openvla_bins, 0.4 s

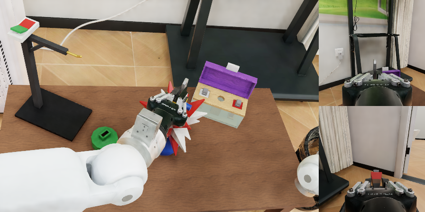R 588 88 1008, 71 -25 65, 61 69 -40, 25. L 59 -44 803, 42 -55 72, 88 44 -18, 7. Camera 1130, 16 -60 -79

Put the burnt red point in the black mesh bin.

128 129 129 127 127 129 112 128 128 128 128 128 128 0
